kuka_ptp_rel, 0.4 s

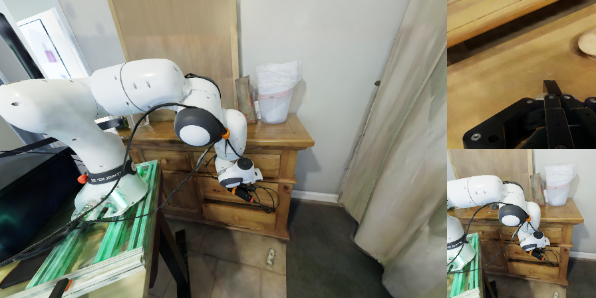R joints -25 85 25 -102 -15 189 -44, 537 127 -356, 20 42 -89, -61 76 22, 0. Camera 247 -493 299, 24 86 -46, 94 -32 -10

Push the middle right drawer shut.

PTP_REL {A1 1.37, A2 0.37, A3 0.14, A4 1.43, A5 0.53, A6 -0.47, A7 0.53}
GRIP(0.4)
